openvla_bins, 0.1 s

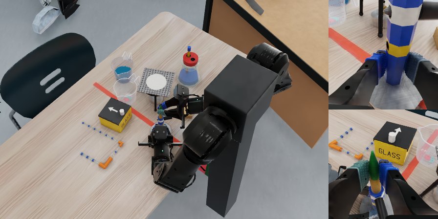R -12 1 1270, -95 15 29, 5 -83 56, 12. L -13 66 1367, 0 -70 71, 100 0 0, 23. Camera 1206, 1 -56 -83

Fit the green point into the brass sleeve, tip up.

128 128 129 128 128 128 88 128 127 128 129 128 128 115
